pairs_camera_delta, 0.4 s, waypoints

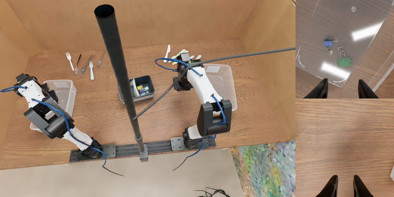R 181 -54 926, 1 32 95, 99 -10 2, 19. L -512 35 920, -7 36 93, 87 -43 23, 35. Camera 965, -2 -46 -89

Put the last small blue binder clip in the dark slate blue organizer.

R: position x=+0 y=+0 z=+0 rotation rx=+0.0 ry=+0.1 rz=+0.0 grip=+1 | L: position x=-46 y=+15 z=+25 rotation rx=+3.8 ry=+0.5 rz=+1.4 grip=-1
